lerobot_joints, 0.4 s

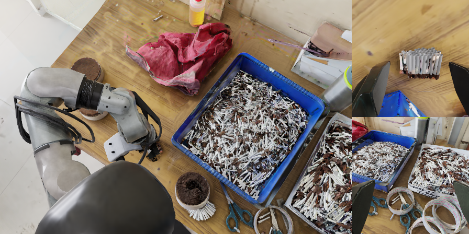R joints 10 -41 -89 -43 52 71 70, 176 -261 218, 85 45 -26, 46 -89 -1, 82. L joints -88 85 -84 -32 33 -49 -57, 184 148 21, 10 -4 -99, 38 93 0, 65. Camera 102 -44 756, 23 26 -94, 71 -70 -2
{"right_j1.pos": 10.0, "right_j2.pos": -41.3, "right_j3.pos": -89.3, "right_j4.pos": -42.6, "right_j5.pos": 52.1, "right_j6.pos": 71.4, "right_j7.pos": 70.4, "right_grip.pos": 100, "left_j1.pos": -88.1, "left_j2.pos": 84.9, "left_j3.pos": -84.4, "left_j4.pos": -32.3, "left_j5.pos": 33.1, "left_j6.pos": -48.6, "left_j7.pos": -56.9, "left_grip.pos": 80}

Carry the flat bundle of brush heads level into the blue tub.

{"right_j1.pos": 10.0, "right_j2.pos": -41.3, "right_j3.pos": -89.3, "right_j4.pos": -42.6, "right_j5.pos": 52.1, "right_j6.pos": 71.4, "right_j7.pos": 70.4, "right_grip.pos": 100, "left_j1.pos": -86.7, "left_j2.pos": 84.5, "left_j3.pos": -84.8, "left_j4.pos": -32.4, "left_j5.pos": 36.1, "left_j6.pos": -47.4, "left_j7.pos": -55.4, "left_grip.pos": 42}
